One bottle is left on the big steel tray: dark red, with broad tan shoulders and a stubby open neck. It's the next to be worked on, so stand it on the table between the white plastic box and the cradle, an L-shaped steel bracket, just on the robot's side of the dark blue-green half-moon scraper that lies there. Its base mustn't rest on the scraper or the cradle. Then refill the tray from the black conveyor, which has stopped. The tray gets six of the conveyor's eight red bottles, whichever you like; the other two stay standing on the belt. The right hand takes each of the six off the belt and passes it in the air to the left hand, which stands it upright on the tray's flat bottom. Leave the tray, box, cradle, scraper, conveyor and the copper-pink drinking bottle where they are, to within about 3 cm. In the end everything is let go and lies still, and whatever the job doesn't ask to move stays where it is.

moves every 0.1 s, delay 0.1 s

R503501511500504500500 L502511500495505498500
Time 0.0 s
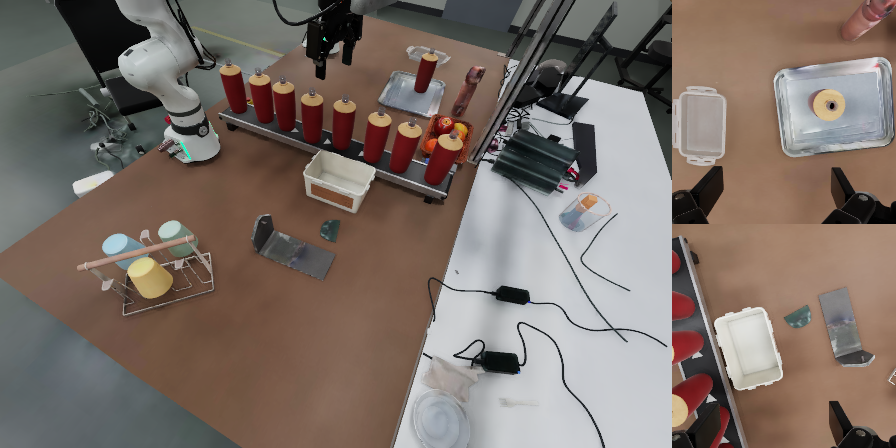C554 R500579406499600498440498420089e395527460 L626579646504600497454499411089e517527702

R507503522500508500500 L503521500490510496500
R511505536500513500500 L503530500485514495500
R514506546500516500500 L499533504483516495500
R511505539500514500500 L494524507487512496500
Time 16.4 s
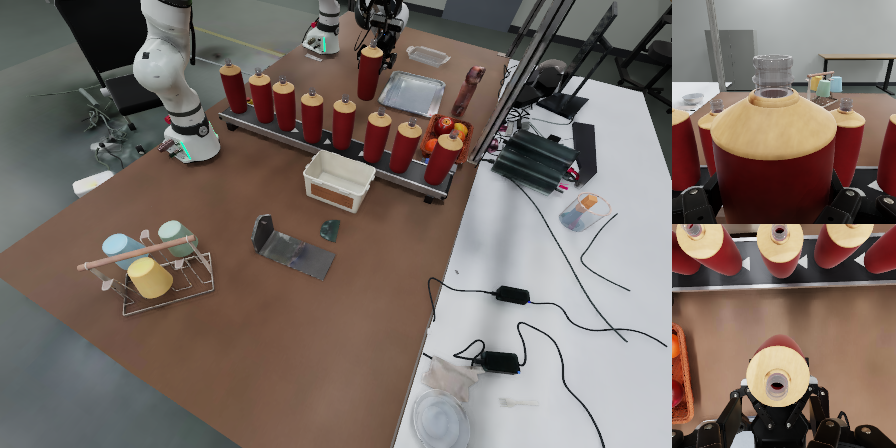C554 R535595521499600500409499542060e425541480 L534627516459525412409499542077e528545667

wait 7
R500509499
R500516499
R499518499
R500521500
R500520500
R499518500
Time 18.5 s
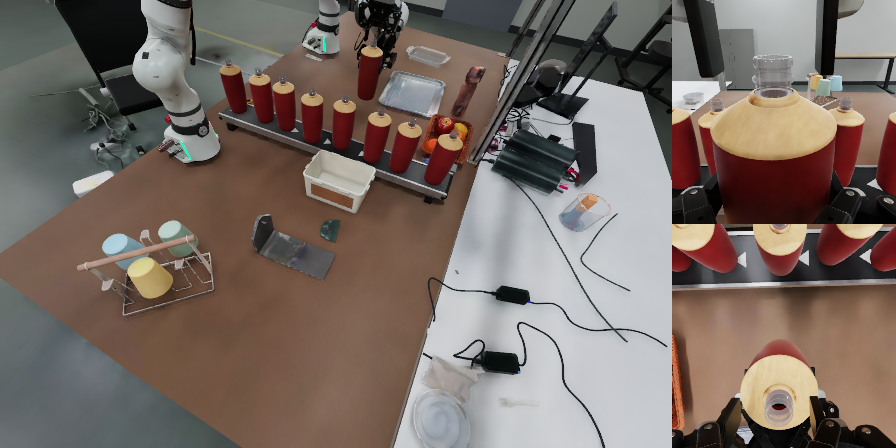C554 R536605521498600500409498542060e425542479 L534626517459526412409500542077e527544668

R497502499
R497502499
R495502498
R494502498
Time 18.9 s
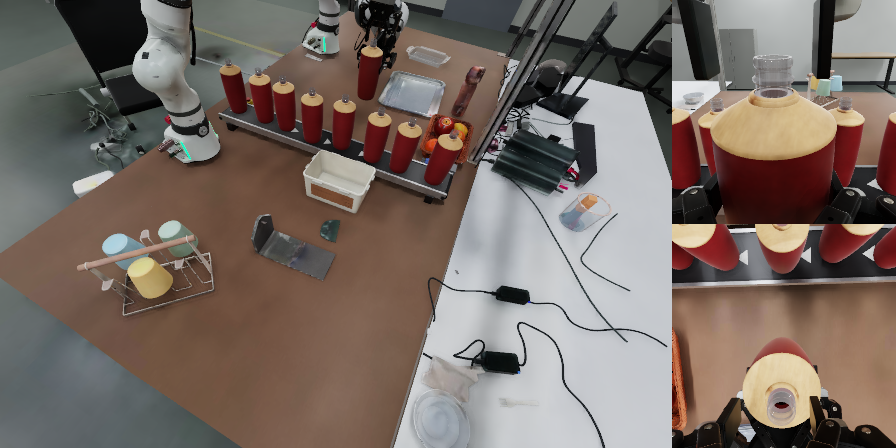C554 R537606521499600500409499542060e424541479 L534626517459526412409500542077e527544668

R494501499
R496501500
hold
hold
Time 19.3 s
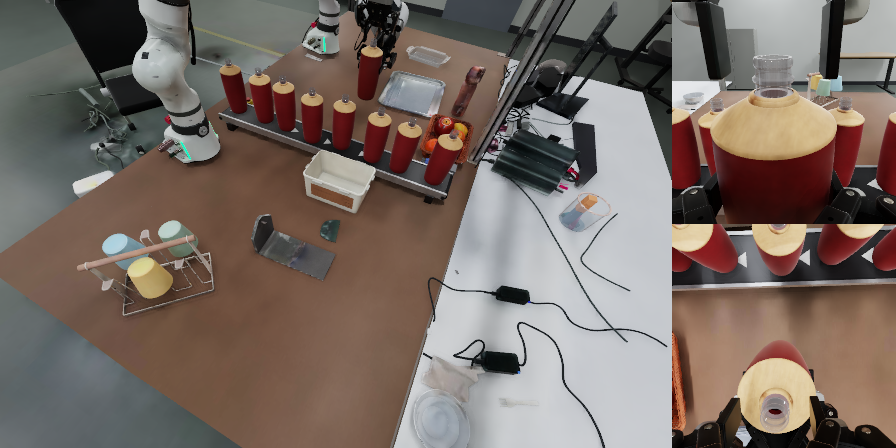C554 R535606521499600500409499542060e422540479 L534626517459526412409500542077e527544668

R502501500
R503500500
R503500500
R503500500
R502500501
R502500501
R502500501
R503500501
R503500501500500500460
R502500501500500500460
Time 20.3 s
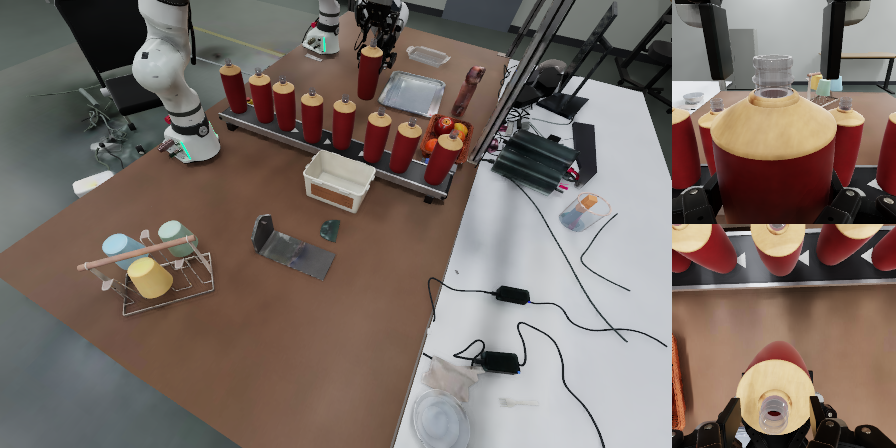C554 R535606520499600500409499542060e422539479 L534626517459526412409500542077e527544668

R502500501500500500460
R502500501500500500460
R502500502500500500472
R502500502500500500477
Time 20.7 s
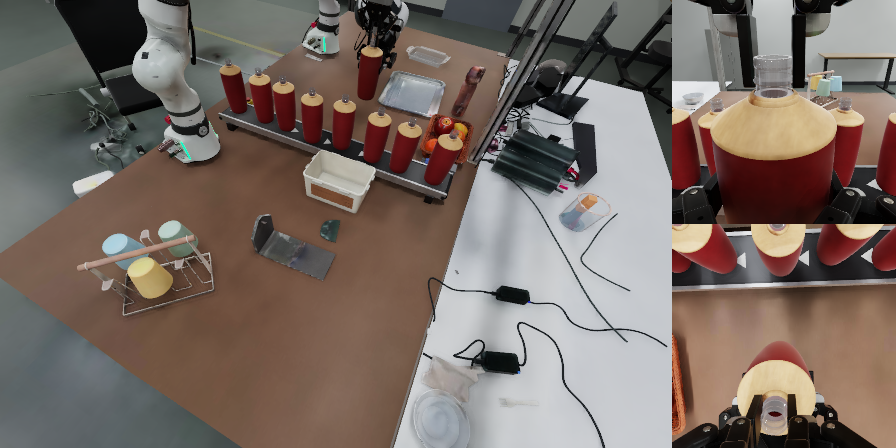C554 R535606520499600500409499542024e422540479 L533626517459526412409500542077e527544668

R502500501500500500477
R501500501500500500477
hold
hold
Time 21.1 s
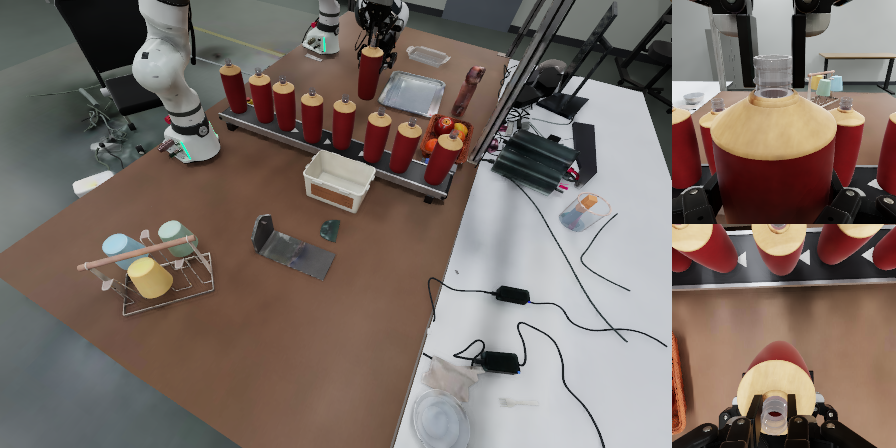C554 R535606520499600500409499542024e423540479 L534627517459526412409500542077e527544668

hold
L498500499
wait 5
L499500499500500500514
L499500499500500500512
L499500499500500499512
L501501500501500499507
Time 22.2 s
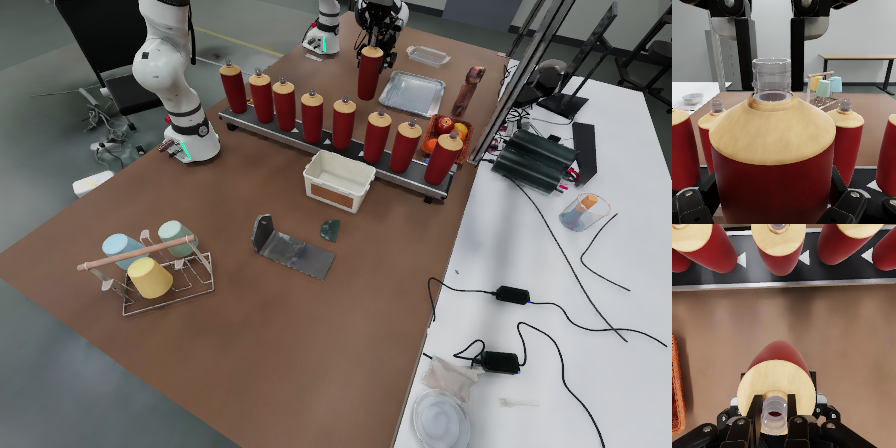C554 R535606521499600500409499542024e423540479 L533626517458525412410500543085e527544668

R501496499 L505506502
R502493497 L507509504
R501492498 L507509504
R500494497 L506508504
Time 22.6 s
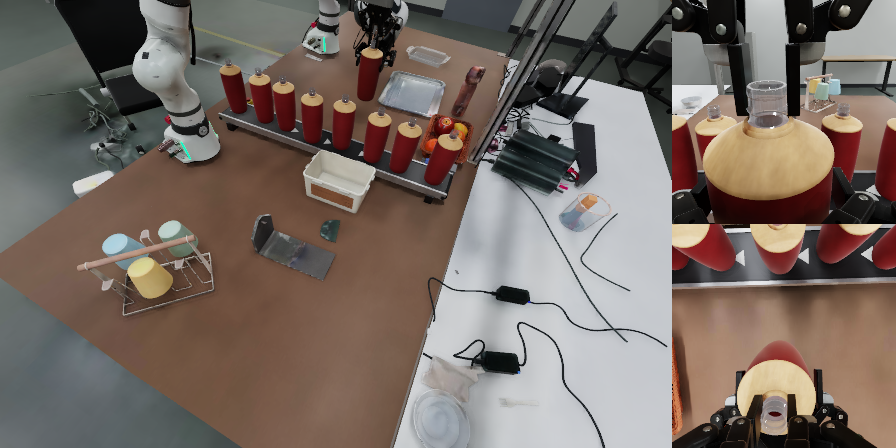C554 R535607521499600501409499542024e423540479 L532625516458525412410500543089e527544667

R498497497 L503507503
R497499497 L501505503
R497500497 L499504502
R494486491 L502503510
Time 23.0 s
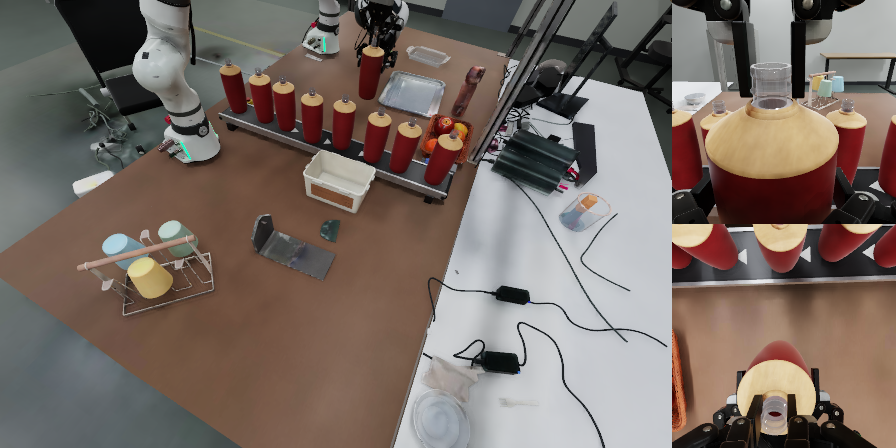C554 R536606521500600501409499542024e423540479 L534626516460526412409500542089e527544667

R492473485 L506502517
R491471484 L507501518
R489464482 L509497525
R488461482 L509494530
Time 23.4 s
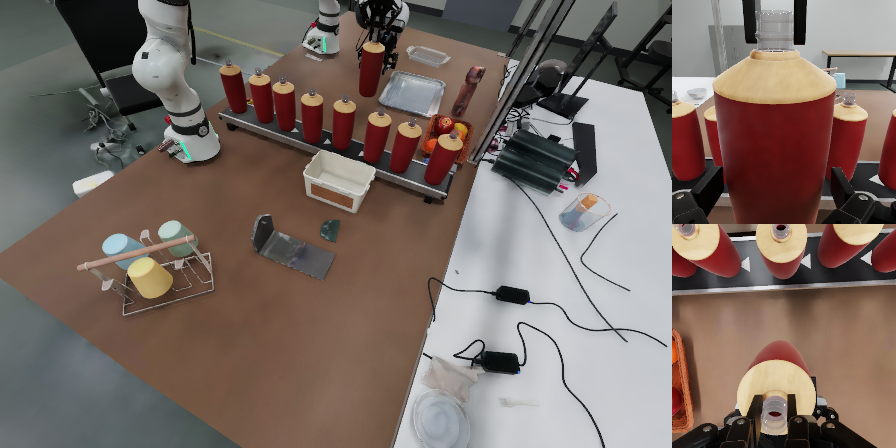C554 R535600518500600500410500544024e422539479 L536628519460527412409499541089e528544668

R488460482 L509493534
R487459479501497501490 L508492536
R487460476501497501490 L508492537498502499500
R487463475501497501490 L506493535498502498500
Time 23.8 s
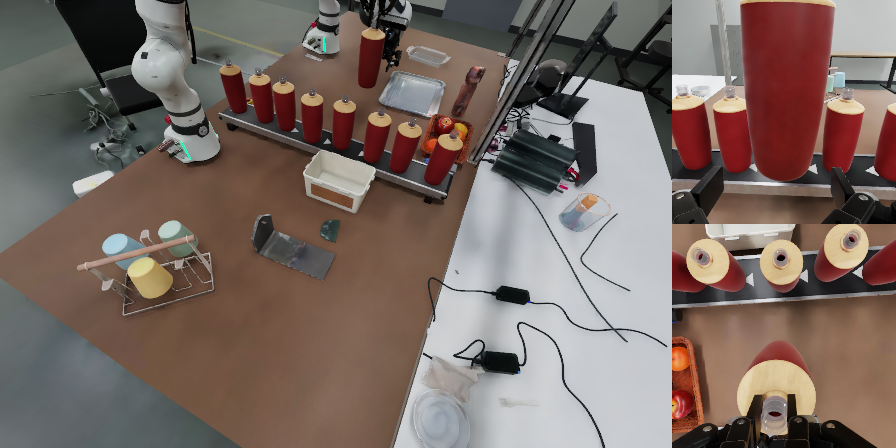C554 R532588512501600500411501545024e419537477 L540628526461527412409498540089e528541672

R486468470501497501490 L502493526498502498500
R484472466501496501490 L499493518498502498500
R484476464501496501490 L496493510498503498500
R481482460500497502490 L495493506498503498500
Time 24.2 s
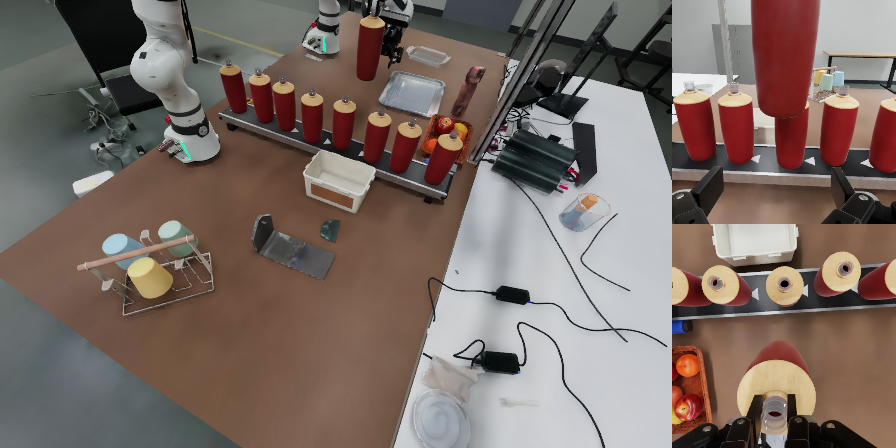C554 R529578503501600500411501545024e415535475 L543628533461527412408497540089e526539676

R479488458500497502490 L496494505498503498500
R478494459500497502490 L496494505498502498500
R477500458501497501490 L497495505498502498500
R474503456500497501490 L499496504
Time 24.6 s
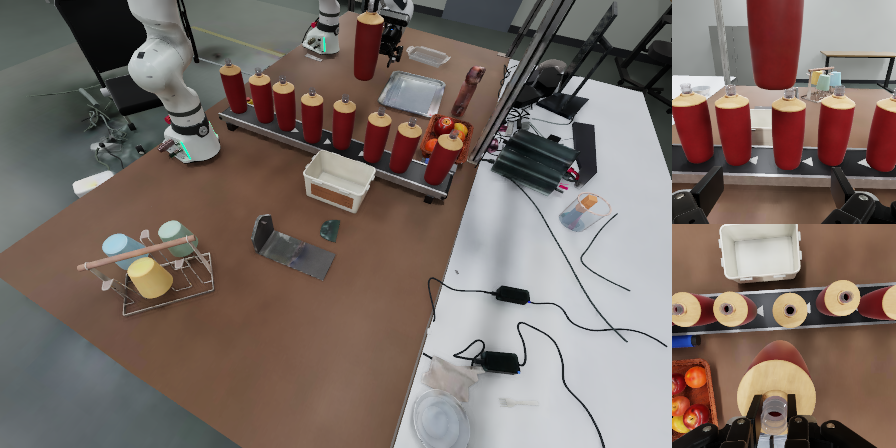C554 R525572491501600500410501545024e411532473 L542627533460526412409499541089e526538677

R474505457500497501490 L500497503
R475505456
R476506457
R478506458501497499490
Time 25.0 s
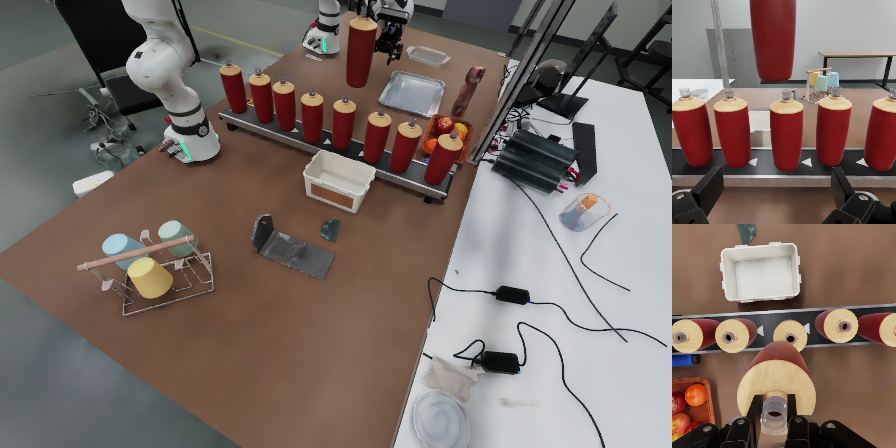C554 R519572477499600499410499544024e404529470 L542626534459526413409500542089e525537677

R478506458501497499490
R478506458501497499490
R479506459
R479507459
